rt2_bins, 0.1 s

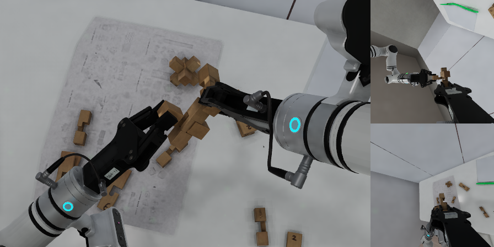R 353 -3 402, 27 57 -77, -2 -80 -60, 19. L 334 58 360, 72 -58 39, 67 43 -60, 19. Camera 157 -17 949, 28 7 -96, 26 -97 0

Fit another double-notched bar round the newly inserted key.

0 127 129 126 128 128 127 255 128 128 128 128 128 128 255
